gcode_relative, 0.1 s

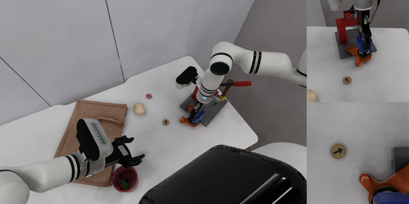R 323 -259 95, 0 0 -100, 35 -94 0, 51. L 264 49 232, 9 -70 -71, -99 -12 0, 58. Camera 103 65 776, 45 -23 -86, -46 -89 0

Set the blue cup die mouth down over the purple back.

T1 G91 G1 X0.5 Y0.0 Z-2.8 A0.0 B0.0 C0.0 S39.7
T2 G91 G1 X0.0 Y0.0 Z0.0 A0.0 B0.0 C0.0 S59.4
